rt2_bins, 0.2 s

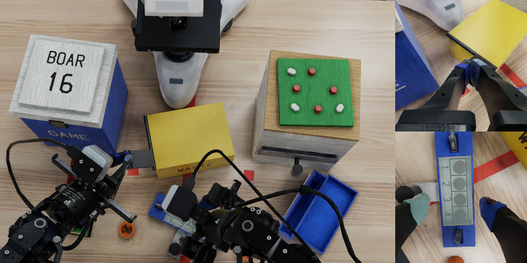R 190 -13 40, 20 42 -88, 90 -43 0, 57. L 283 103 113, 74 -52 -42, -58 -82 0, 0. Camera 58 -25 903, 33 1 -94, 4 -100 0

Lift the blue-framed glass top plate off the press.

0 129 128 127 128 127 132 109 128 128 128 128 128 128 255
